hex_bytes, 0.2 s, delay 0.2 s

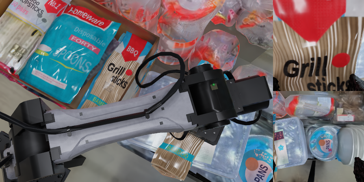R 299 476 -24, 22 88 42, 87 2 -50, 94. L 122 642 70, 8 100 -4, 89 -9 -45, 71. Camera 899, 0 98 21, 100 0 0

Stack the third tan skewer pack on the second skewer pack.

80080080080080080000080780580380A8027F5527
